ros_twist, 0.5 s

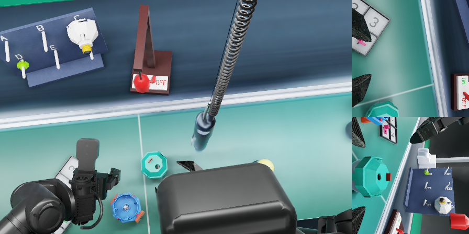R 254 72 55, 71 68 -17, 69 -72 1, 95. L 268 241 108, 42 -3 -91, -16 -99 -4, 59. Camera 69 50 1217, 29 -3 -96, -11 -99 0

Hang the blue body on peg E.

right_twist: {linear: {x: 0.000, y: 0.000, z: 0.000}, angular: {x: 0.00, y: 0.00, z: 0.00}}
right_gripper: {position: 0.095}
left_twist: {linear: {x: -0.110, y: -0.054, z: 0.004}, angular: {x: -0.02, y: 0.23, z: -0.12}}
left_gripper: {position: 0.079}
